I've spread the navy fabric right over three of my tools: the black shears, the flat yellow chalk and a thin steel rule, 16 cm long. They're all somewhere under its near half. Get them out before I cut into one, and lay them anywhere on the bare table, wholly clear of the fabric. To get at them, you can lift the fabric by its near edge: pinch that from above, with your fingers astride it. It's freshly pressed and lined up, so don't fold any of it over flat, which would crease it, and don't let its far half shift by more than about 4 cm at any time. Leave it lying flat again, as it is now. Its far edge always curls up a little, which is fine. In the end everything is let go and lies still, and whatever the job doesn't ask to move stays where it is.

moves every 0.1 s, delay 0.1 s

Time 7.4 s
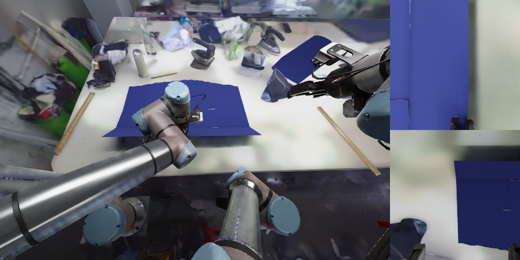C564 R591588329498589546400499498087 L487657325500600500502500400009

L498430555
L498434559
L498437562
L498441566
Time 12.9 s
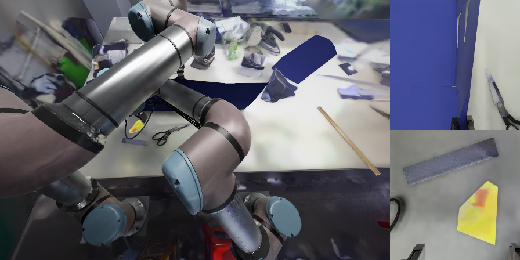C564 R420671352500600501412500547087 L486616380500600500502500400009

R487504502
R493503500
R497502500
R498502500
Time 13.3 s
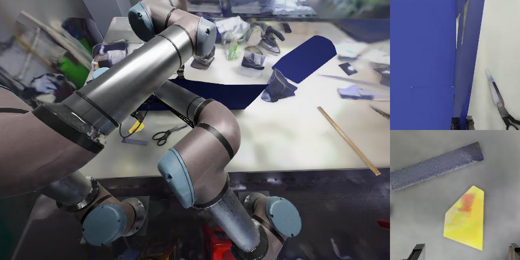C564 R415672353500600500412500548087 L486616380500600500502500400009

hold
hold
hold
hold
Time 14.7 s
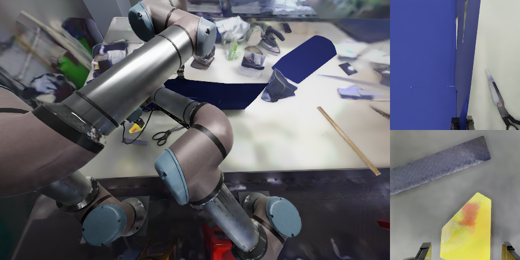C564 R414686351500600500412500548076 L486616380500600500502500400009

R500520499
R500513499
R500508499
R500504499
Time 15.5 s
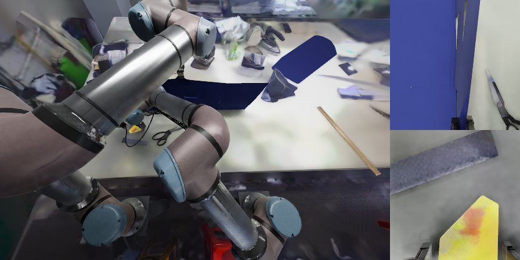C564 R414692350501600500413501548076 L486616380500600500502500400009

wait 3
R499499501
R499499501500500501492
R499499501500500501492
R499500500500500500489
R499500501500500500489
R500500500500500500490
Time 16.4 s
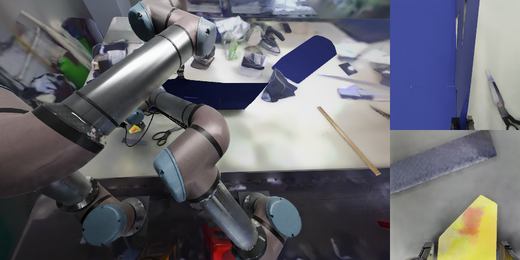C564 R413692350500600500413500548070 L486616380500600500502500400009

R500500500500500500494
R500501499500500500492
R500501500500500500493
R500501500500500500495
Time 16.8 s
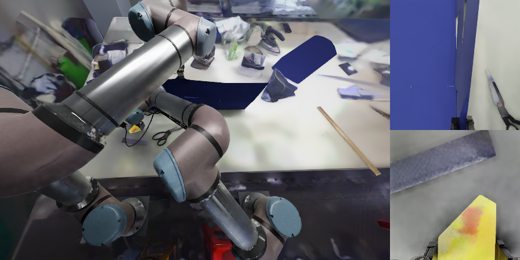C564 R413691350500600500413500548063 L486616380500600500502500400009

hold
hold
hold
hold
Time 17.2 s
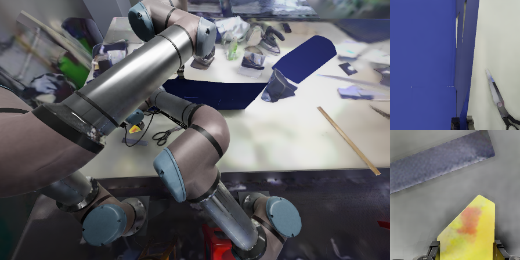C564 R413691351500600500413500548059 L486616380500600500502500400009

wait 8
R501502499500500500518
R502502500500500500518
R502502500500500500518
R502502500500500500518
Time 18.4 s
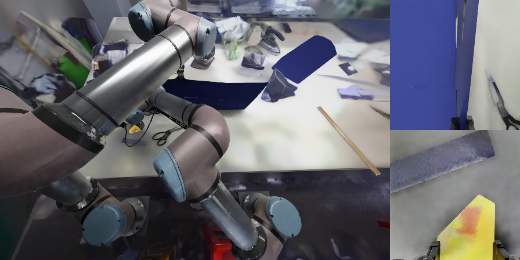C564 R413691351500600500413500548063 L486616380500600500502500400009

R501501500500500500510
hold
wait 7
R500498500500500500492
R500499500500500500492
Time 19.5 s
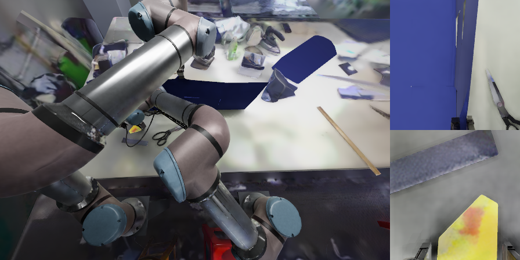C564 R414692350500600500413500548077 L486616380500600500502500400009

R500499500500500500489
R500500500500500500489
R500500500500500500490
R500500500500500500494
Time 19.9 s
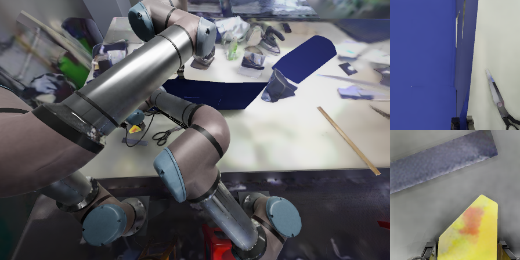C564 R414692350500600500413500548068 L486616380500600500502500400009

R500500500500500500492
R500500500500500500493
R500500500500500500495
R500500500500500500495
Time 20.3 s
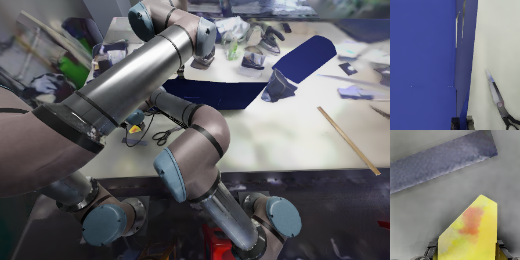C564 R414692350500600500413500548063 L486616380500600500502500400009

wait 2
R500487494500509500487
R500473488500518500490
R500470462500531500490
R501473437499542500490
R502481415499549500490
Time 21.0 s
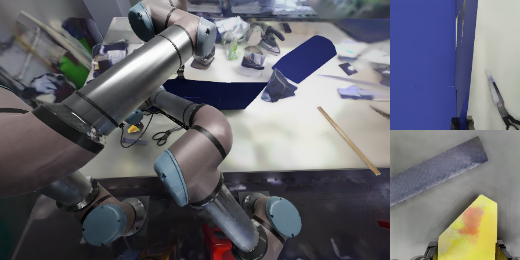C564 R413687347500600500420500559062 L486616380500600500502500400009

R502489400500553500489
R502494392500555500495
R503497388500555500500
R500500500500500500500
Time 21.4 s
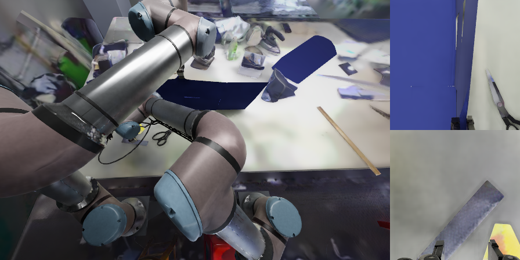C564 R413683325500600500451500587050 L486616380500600500502500400009

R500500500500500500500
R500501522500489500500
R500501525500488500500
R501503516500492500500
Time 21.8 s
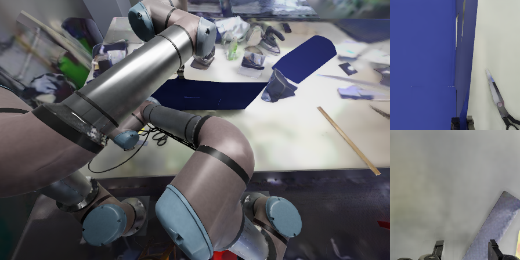C564 R413682319500600500461500592050 L486616380500600500502500400009

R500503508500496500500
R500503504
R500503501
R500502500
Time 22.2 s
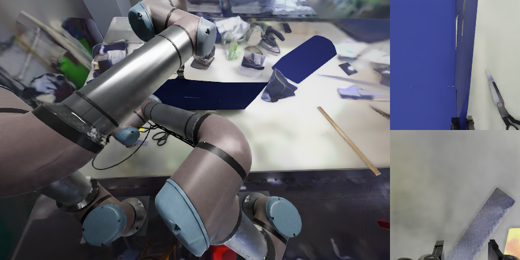C564 R413683322500600500456499590050 L486616380500600500502500400009

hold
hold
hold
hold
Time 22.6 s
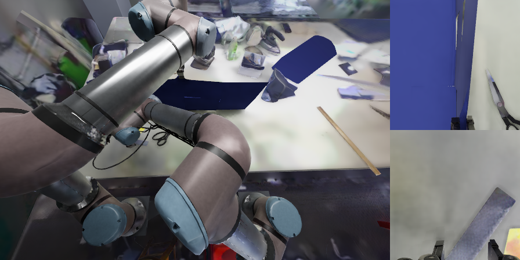C564 R413683322500600500456500590050 L486616380500600500502500400009

R499502514500490500527
R499504530500479499527
R498507553499464499527
R498509571499452499527
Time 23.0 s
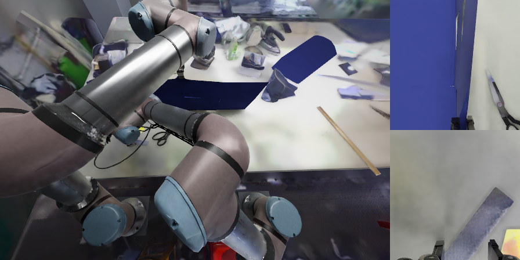C564 R413684325500600500450500587054 L486616380500600500502500400009

R498511573499449499518
R498513571499450500500
R499516554500462500500
R500518539500474500500
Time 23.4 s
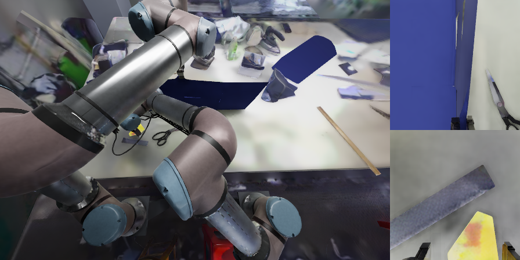C564 R413686341500600500421501561077 L486616380500600500502500400009

R500520524500485500500
R500521514500492500500
R500516508500496500500
R500511505
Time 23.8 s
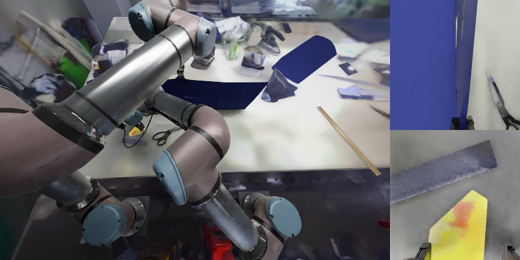C564 R412691348501600500412501547077 L486616380500600500502500400009

R500506503
R501503502
R501501502
hold
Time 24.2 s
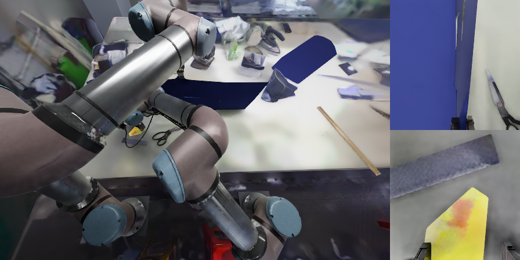C564 R412693349500600500411500546077 L486616380500600500502500400009

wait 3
R502501501
R502501502
R502501502
R502501502
R502501502
R502501501
R502501501
R502501500
R502501500
R502501500
R502501500
R502501500
R502501500
R502501500
R502501500
R502501501
R502501502
R502501502
R502501502
R502501501
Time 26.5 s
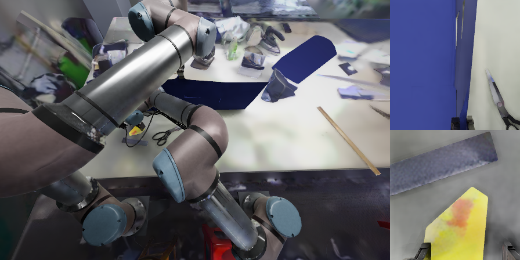C564 R412693350500600500411500546077 L486616380500600500502500400009

R502501501
R502501500
R502501500
R502501500
R502501500
R502501500
R502501500
R502501500
R502501500
R502501500
R502501501
R502501501
R502501501
R502501501
R502501501
R502501501
R502501501
R502501501
R502501501
R502501500
R502501500
R502501500
R502501500
R502501500
R502501500
R502501501
R502501501
R502501501
R502501501
R502501501
R502501501
R502501501
R502501500
R502501500
R502501500
R502501500
R502501500
R502501500
R502501500
R502501500
R503489499500502500500
R503477498500504500500
R506478492500505500500
R508479487500506500500
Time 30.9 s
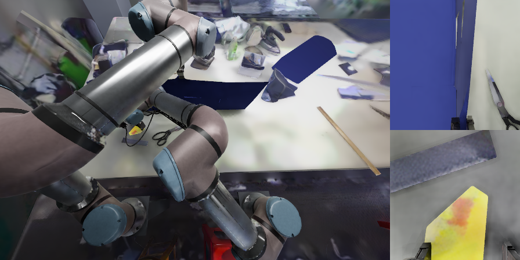C564 R413692350500600500412500547077 L486616380500600500502500400009

R507490487500505500500
R506501488500504500500
R504508491
R502512494
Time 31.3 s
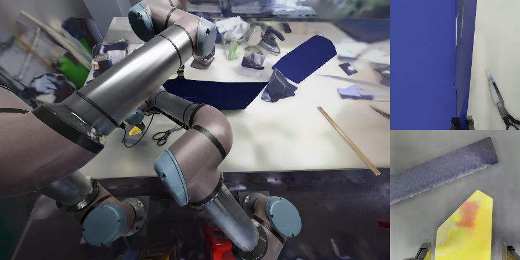C564 R414690348500600499414501551077 L486616380500600500502500400009

R501509496
R500505498
R500503498
R501502498
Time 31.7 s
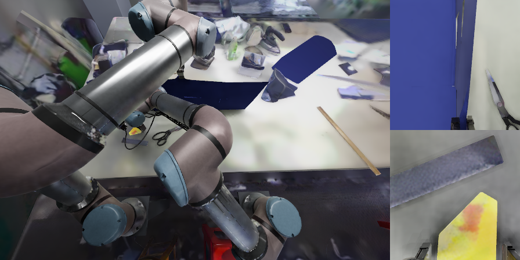C564 R415692347500600500414500551077 L486616380500600500502500400009

hold
R501500498
hold
R500498499
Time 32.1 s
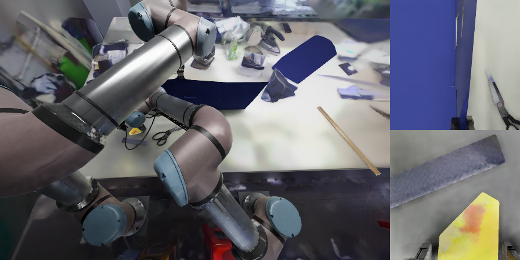C564 R415693347500600500414500551077 L486616380500600500502500400009

R499498499
R499497500
R499497500
R499497501
R499498501
hold
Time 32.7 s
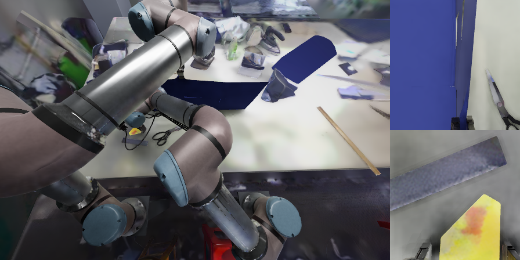C564 R415692346500600499414501552077 L486616380500600500502500400009

hold
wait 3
R501501500500500500492
R501501500500500500492
R501501500500500500489
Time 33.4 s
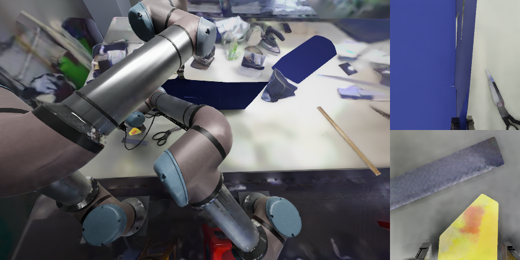C564 R415692347500600500414500552077 L486616380500600500502500400009

R501501500500500500489
R501501500500500500490
R500500500500500500494
R500500500500500500492
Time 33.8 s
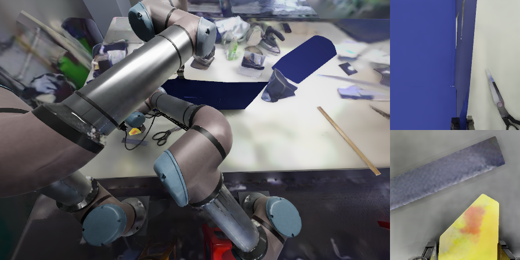C564 R415692347500600500414500552066 L486616380500600500502500400009

R500500500500500500493
R500500500500500499495
hold
hold
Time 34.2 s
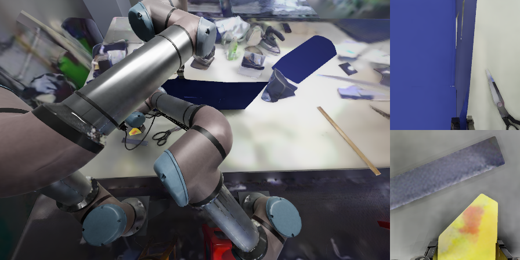C564 R415692347500600500414500552063 L486616380500600500502500400009

hold
hold
hold
hold
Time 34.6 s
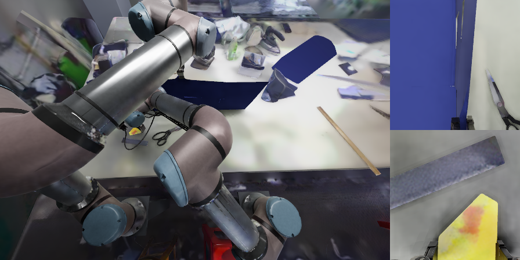C564 R415692347501600500414501552063 L486616380500600500502500400009

hold
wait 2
R500487494500508501487
R500473488500517501490
R501470463500530500490
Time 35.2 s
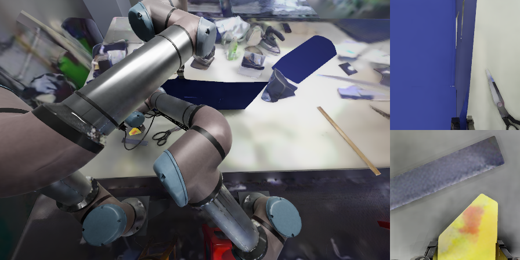C564 R415692346501600500415501553063 L486616380500600500502500400009

R501468441500541500490
R502476419500548500490
R503484405500552500490
R503489397501553500490
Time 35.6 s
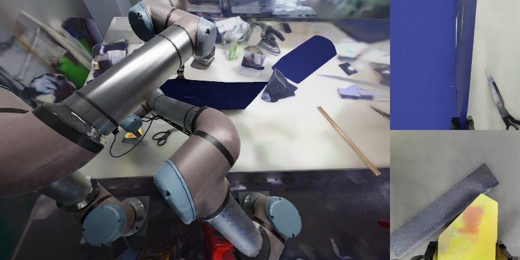C564 R415686334501600499435501576063 L486616380500600500502500400009

R503493393501554500490
R503497402501550500490
R503500412501546500490
R503506432500534500490
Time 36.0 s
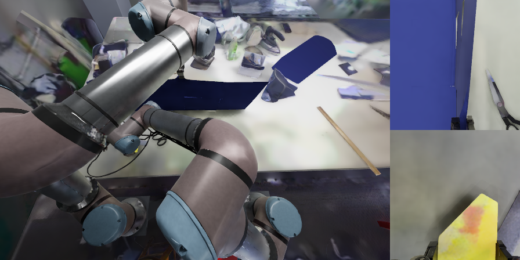C564 R415684310501600500473501596063 L486616380500600500502500400009

R502512448500523501490
R502516464500513501490
R501519475500507501490
R501514485500503500490
